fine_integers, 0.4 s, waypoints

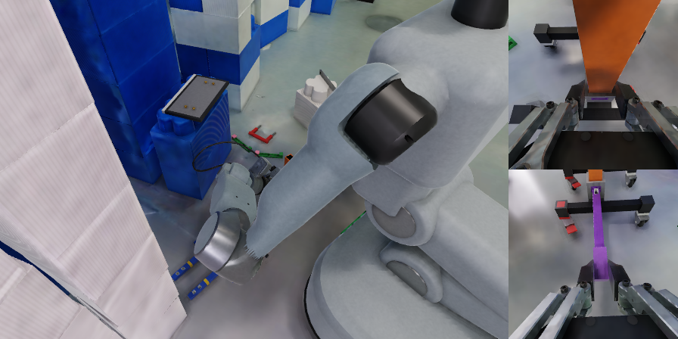R 276 -248 85, 10 69 -72, 99 -14 0, 18. L 312 6 79, -10 -70 -71, -99 14 0, 34. Camera -143 566 1000, 50 -44 -75, -66 -75 0
27612,-24814,8453,-19044,-16591,-7767,1802,31160,591,7905,16176,-18599,6692,3414

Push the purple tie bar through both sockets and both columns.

27757,-23560,8629,-19139,-16688,-7683,48,31135,579,7905,16176,-18597,6689,0
